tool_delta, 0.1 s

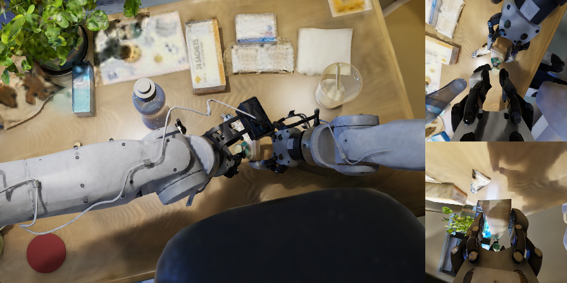R 94 971 143, -64 76 8, 4 14 -99, 56. L 44 885 127, 44 87 22, 49 -3 -87, 17. Camera 1059, 0 99 16, 100 0 0

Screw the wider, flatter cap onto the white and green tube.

R500500500500500500489 L498500509497499500495
